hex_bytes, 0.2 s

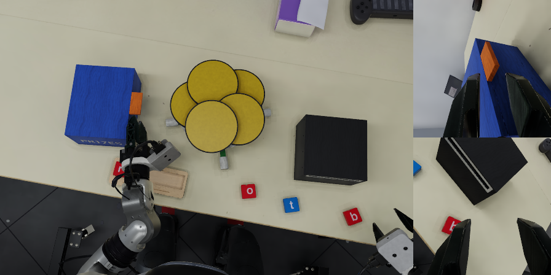R 336 696 11, -16 62 77, 67 -51 55, 43. L -148 751 215, -9 21 97, 29 94 -18, 24. Camera 846, 0 97 24, 100 0 0

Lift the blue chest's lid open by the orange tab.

8008008008008008007A28007F98C0800800800B55
